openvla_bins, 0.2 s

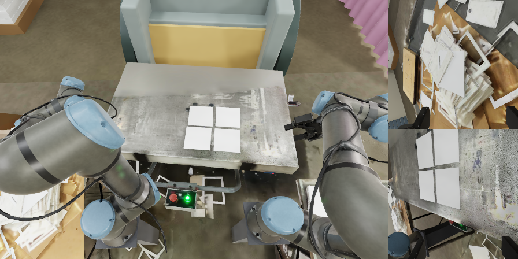R 369 17 843, -75 29 59, 65 46 60, 88. L -592 90 892, -46 84 27, 42 -6 90, 88. Camera 972, -2 -50 -87

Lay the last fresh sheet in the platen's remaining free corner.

done
